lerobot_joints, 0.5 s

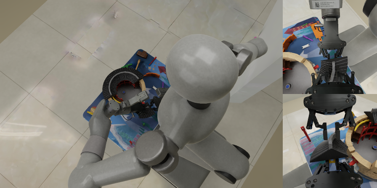R joints -16 45 -55 -100 16 -9 6, 177 1 141, 36 81 -46, 89 -44 -8, 15. L joints -54 47 98 -102 -22 8 -49, 199 34 200, -35 -59 -73, -89 44 8, 16. Camera 14 285 1431, 19 -23 -95, -78 -63 0
{"right_j1.pos": -15.7, "right_j2.pos": 45.4, "right_j3.pos": -55.1, "right_j4.pos": -100.0, "right_j5.pos": 15.6, "right_j6.pos": -9.0, "right_j7.pos": 6.0, "right_grip.pos": 21, "left_j1.pos": -53.9, "left_j2.pos": 46.6, "left_j3.pos": 97.8, "left_j4.pos": -102.4, "left_j5.pos": -21.8, "left_j6.pos": 7.8, "left_j7.pos": -49.2, "left_grip.pos": 23}

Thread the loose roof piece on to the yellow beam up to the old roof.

{"right_j1.pos": -15.7, "right_j2.pos": 45.4, "right_j3.pos": -55.1, "right_j4.pos": -100.0, "right_j5.pos": 15.6, "right_j6.pos": -9.0, "right_j7.pos": 6.0, "right_grip.pos": 0, "left_j1.pos": -52.6, "left_j2.pos": 45.0, "left_j3.pos": 98.5, "left_j4.pos": -101.5, "left_j5.pos": -21.0, "left_j6.pos": 8.0, "left_j7.pos": -48.0, "left_grip.pos": 23}
